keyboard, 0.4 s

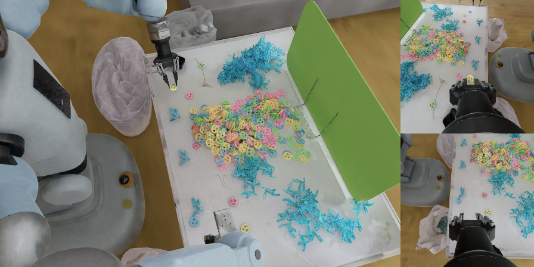R 52 934 152, -8 95 29, 97 0 24, 45. L -105 937 700, 17 89 -43, -93 0 -37, 27. Camera 1005, 0 89 46, 100 0 0

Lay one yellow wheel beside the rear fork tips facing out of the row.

R> d31 f9 s22 L> a12 f14 s24 e4 x11
